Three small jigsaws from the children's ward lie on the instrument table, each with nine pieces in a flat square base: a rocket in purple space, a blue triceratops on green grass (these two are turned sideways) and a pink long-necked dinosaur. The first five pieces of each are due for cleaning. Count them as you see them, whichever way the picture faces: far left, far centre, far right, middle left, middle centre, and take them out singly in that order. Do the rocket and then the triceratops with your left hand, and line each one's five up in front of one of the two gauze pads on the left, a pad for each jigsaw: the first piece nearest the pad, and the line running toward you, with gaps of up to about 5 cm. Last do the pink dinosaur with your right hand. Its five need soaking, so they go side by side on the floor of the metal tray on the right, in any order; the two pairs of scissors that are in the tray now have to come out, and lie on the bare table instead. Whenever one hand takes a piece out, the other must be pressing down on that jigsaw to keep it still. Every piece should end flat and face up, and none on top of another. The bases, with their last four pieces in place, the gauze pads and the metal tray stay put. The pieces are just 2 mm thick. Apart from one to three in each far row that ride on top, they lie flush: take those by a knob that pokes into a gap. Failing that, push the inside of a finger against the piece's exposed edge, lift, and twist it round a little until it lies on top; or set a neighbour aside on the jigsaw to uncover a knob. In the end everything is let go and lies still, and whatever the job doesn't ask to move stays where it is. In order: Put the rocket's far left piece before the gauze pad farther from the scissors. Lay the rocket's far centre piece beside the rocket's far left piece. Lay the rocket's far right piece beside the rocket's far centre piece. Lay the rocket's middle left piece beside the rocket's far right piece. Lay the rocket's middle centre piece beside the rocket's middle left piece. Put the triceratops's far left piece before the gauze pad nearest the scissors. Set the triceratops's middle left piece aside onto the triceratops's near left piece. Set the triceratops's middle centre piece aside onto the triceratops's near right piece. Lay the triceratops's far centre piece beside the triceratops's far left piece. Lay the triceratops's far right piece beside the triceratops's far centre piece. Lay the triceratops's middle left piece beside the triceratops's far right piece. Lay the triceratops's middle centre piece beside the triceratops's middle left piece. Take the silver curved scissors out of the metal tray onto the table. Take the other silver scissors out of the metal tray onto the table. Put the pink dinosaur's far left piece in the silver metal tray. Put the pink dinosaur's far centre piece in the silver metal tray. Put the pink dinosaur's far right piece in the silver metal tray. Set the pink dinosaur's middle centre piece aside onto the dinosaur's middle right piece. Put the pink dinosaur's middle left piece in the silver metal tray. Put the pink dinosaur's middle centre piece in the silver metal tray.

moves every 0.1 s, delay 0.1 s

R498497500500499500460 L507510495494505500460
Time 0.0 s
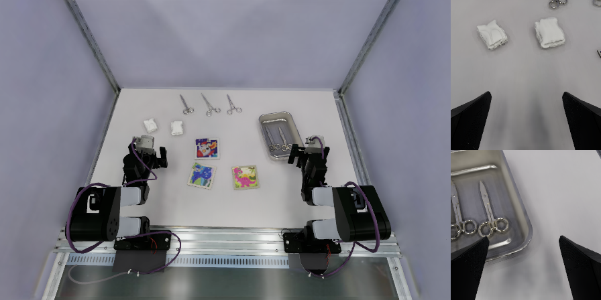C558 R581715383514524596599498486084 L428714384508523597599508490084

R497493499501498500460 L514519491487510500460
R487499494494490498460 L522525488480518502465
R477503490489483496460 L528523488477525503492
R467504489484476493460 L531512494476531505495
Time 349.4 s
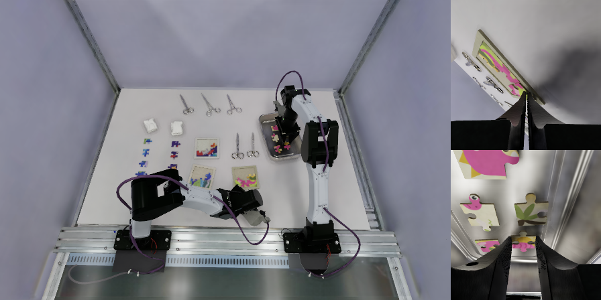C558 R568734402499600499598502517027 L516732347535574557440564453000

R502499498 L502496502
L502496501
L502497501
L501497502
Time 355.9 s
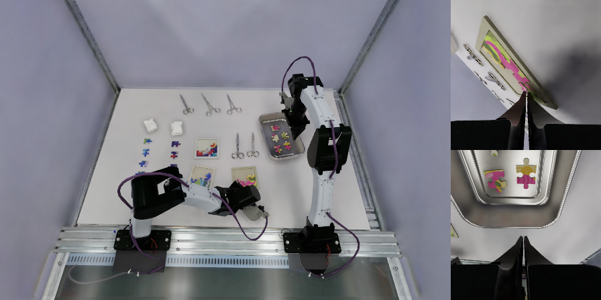C558 R569712393499600500598501519000 L515732351536571561443568454000

R456483507527472505500 L501503493497502501500
R446477504531467506500 L501503493497502501500
R437476498533463508500 L501502493497502501500
R431478494533460511500 L501503493497502501500
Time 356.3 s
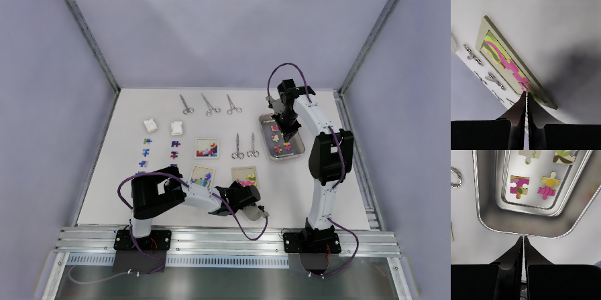C558 R559710390496599515591498541000 L515732351536571561443568454000

R427483488531458513500 L501503493497502501500
R425485484529457514500 L501503493497502501500
R428494481524458514500 L501503493497502501500
R430502478519460513500 L501503493497502501500
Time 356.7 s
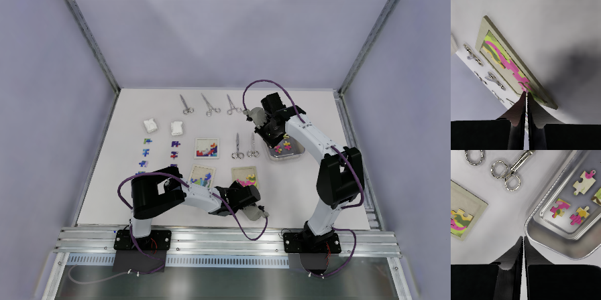C558 R540709381479593530569492572000 L515732351536571561443568454000

R443517478511466510500 L501503493497502501500
R454529477504473507500 L501502493497502501500
R471535480498482503500 L501503493497502501500
R483540484493489500500 L501503493497502501500
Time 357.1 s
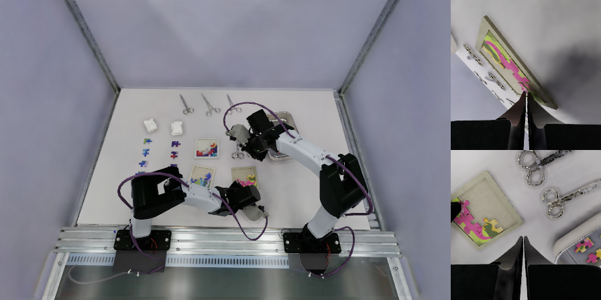C558 R525715372465590526545491589000 L515732351536571561443568454000

R491539488492494498500 L501503493497502501500
R496535490492496498500 L501502493497502501500
R496521492496496500500 L501503493497502501500
R494509495499497502500 L501502493497502501500
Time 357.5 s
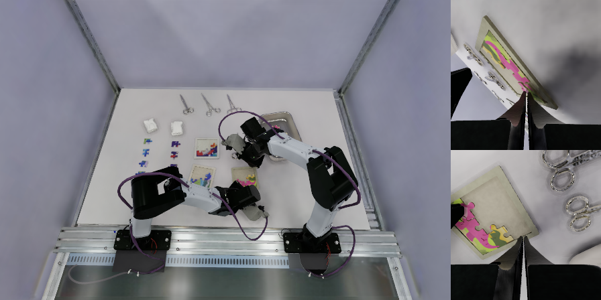C558 R524726368469594516541498591000 L515732351536571561443568454000

R493504496501497503500 L501503493497502501500
R493503497501497503500 L501503493497502501500
R493503497501497503500 L501502493497502501500
R494503497501497503500 L501503493497502501500
R494502497501497503500 L501503493497502501500
